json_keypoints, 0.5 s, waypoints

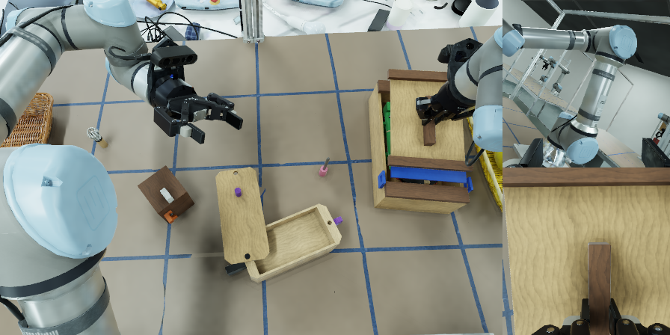R 580 -407 154, 17 -3 -99, -13 -99 0, 19. L 461 57 340, -68 -72 16, -57 65 50, 88. Camera 174 -3 817, 41 3 -91, -3 -100 -4
{"right": {"points": [559.1, -403.8, 271.8, 582.1, -387.7, 153.5, 577.0, -426.4, 153.6]}, "left": {"points": [541.8, 143.4, 321.0, 429.9, 91.7, 366.9, 491.7, 22.1, 312.8]}}

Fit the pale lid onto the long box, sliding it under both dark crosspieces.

{"right": {"points": [559.5, -411.3, 250.5, 581.9, -395.6, 133.3, 579.6, -415.7, 131.9]}, "left": {"points": [541.9, 143.3, 321.3, 429.9, 91.6, 366.9, 491.8, 22.0, 313.0]}}
